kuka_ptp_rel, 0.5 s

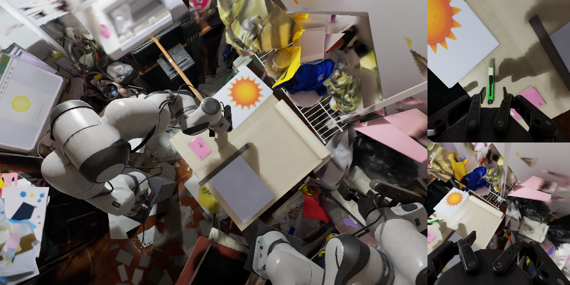R joints -3 -65 -6 -161 -2 125 -10, 350 -432 405, 49 0 -87, 3 -100 2, 88. L joints -6 18 -22 -137 17 153 21, 434 132 53, 1 0 -100, -90 -44 -1, 46. Camera 201 26 1142, 14 6 -99, 38 -92 0

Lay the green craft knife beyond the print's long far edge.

L: PTP_REL {A1 0.28, A2 0.82, A3 0.36, A4 0.51, A5 0.20, A6 0.17, A7 0.20}
L: GRIP(45.5)
